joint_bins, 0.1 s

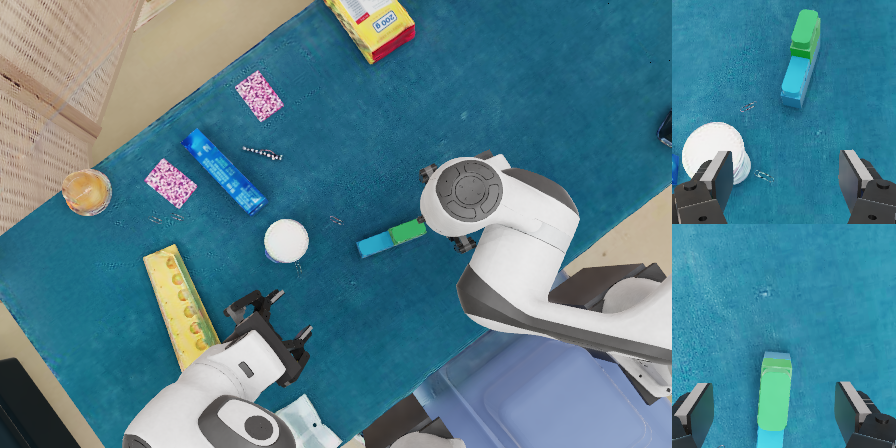R joints 6 -13 27 -144 3 130 85, 366 -19 209, 0 -8 -100, -99 15 -1, 64. L joints -8 -30 29 -154 -27 120 76, 369 267 268, 13 -58 -80, -99 -6 -11, 57. Camera 362 183 1224, 8 -5 -100, -57 -82 -1

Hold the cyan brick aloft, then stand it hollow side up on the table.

129 138 131 135 121 128 139 192 124 133 135 130 121 125 136 174
